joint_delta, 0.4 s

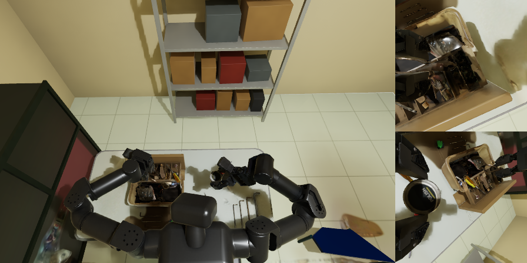R joints -53 -62 32 -136 -105 75 -17, 357 -95 274, 32 56 -77, 87 -50 0, 68. L joints -89 69 -94 -122 171 -30 85, 412 295 190, 2 7 -100, 91 -41 -1, 25. Camera -112 -24 1392, 57 2 -82, 0 -100 -2

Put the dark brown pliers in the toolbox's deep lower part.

R500500500500500500500489 L509482489442477391507475
